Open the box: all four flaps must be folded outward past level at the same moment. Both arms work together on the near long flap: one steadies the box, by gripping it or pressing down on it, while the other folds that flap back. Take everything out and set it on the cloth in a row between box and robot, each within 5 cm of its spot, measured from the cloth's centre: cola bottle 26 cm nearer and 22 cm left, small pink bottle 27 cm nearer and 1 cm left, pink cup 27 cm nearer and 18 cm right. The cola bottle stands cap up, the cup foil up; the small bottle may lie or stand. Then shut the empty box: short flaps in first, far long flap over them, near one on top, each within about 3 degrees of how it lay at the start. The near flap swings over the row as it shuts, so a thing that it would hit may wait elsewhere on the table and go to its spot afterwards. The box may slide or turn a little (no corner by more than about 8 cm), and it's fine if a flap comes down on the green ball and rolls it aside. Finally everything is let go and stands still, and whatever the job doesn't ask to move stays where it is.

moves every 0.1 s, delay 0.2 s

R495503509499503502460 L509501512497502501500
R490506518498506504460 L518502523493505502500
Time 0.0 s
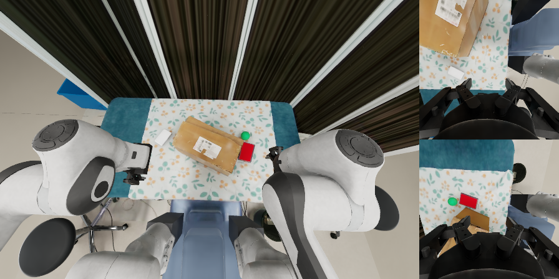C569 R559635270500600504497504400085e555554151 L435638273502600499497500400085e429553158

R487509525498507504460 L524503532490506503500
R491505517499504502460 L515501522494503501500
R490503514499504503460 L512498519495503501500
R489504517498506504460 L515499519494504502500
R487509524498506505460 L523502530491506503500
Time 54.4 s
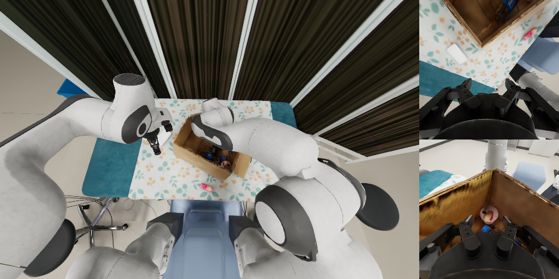C569 R521686293527572436408500461069e548573245 L438646297484597479547489412085e431546198

L498501502
L498501502
L498501502
L499502501
L499502501
L499501501
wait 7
R502513494
R504523489
R504521490
R504515493
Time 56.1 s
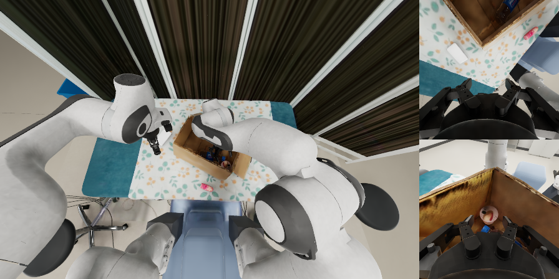C569 R522690290527571435408500461069e549574246 L437646298484597479547489412085e431546198

R503511495
R504515492
R503513494
R503508497
R503506497
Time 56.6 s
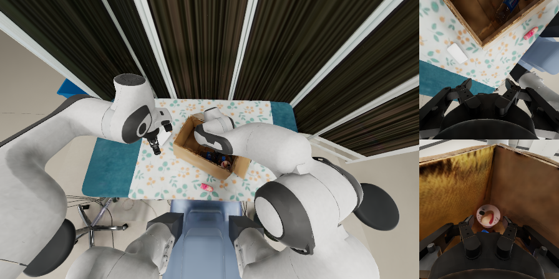C569 R523697287527571435408500461069e549574247 L437646298484597479547489412085e431546198

R503507497
R502508497
R502507497
R503507496
R502506496
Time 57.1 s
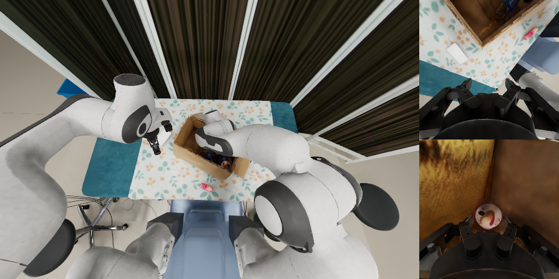C569 R524700285527572435408500461069e549575247 L437646298484597479547489412085e431546198

R501504497
R501502499
R501502499
R501502499
R501502499
R501502499
R501502499
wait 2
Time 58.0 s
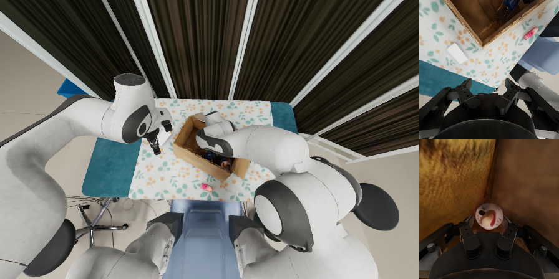C569 R524701285527572436408500461069e549575247 L437646298484597479547489412085e431546198

hold
R501501499500500500460
R500501499500500500460
R500500500500500500460
R500499502500500500460
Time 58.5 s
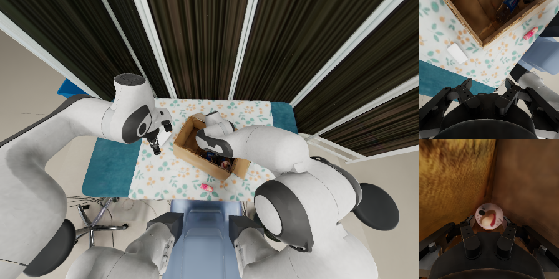C569 R525702284527571435408500461057e549575247 L437646298484597479547489412085e431546198

R500499502500500500460
R500499502500500500460
R500499502
R500499502
hold
hold
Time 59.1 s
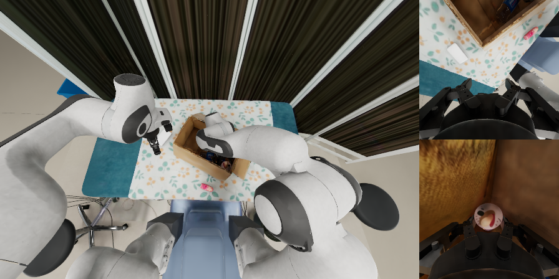C569 R525702284527571435408500461056e549575247 L437646298484597479547489412085e431546198

R498486502
R497474504
R494460510
R492457514
R491456515
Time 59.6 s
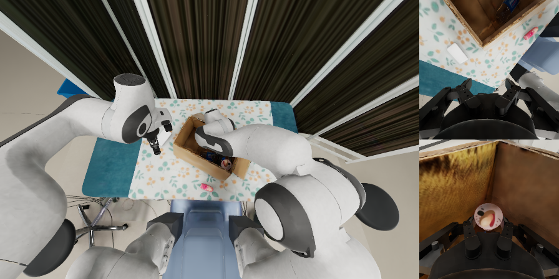C569 R524693287527572436408500461056e548573245 L437646298484597479547489412085e431546198

R492455513
R496452507
R498451502
R500451499
R500451498
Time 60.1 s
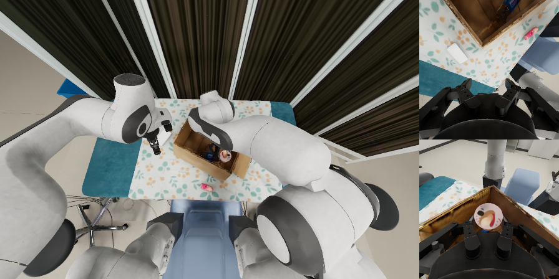C569 R521669293527572436408500461056e547568240 L437646298484597479547489412085e431546198

R500472499
R500492499
R500506499
R500503499
R500498500
